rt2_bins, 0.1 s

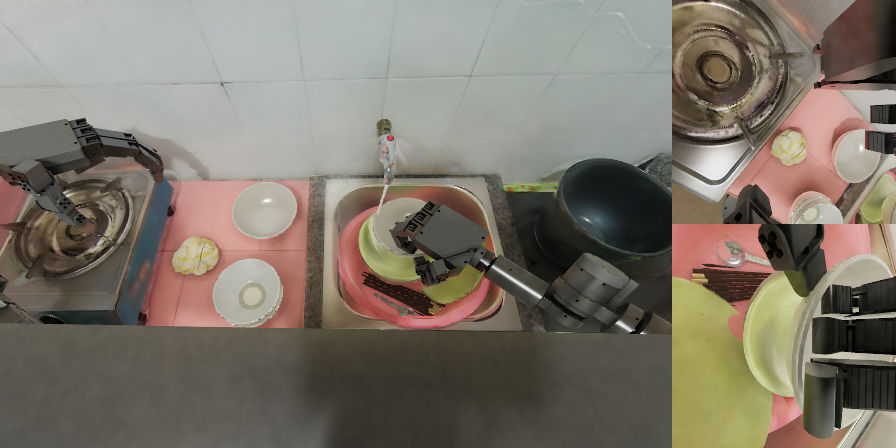R 351 -156 42, 1 20 -98, -94 -33 -7, 0, tips -60 -82 121, -60 -94 118, -31 -92 93, -6 -90 63. L 381 426 220, -34 -11 -93, 88 -40 -27, 123, tips -62 50 146, -92 188 127, -71 215 121, -11 105 32. Base. Head 0 60. Camera 61 -2 700, 48 3 -87, 2 -100 -2

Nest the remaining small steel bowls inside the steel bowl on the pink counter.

0 128 128 128 128 128 128 255 128 128 128 128 128 128 128 128 128 128 128 128 128 128 128 128 128 128 10 128 128 128 128 128 128 128 128 128 128 128 128 128 128 128 128 128
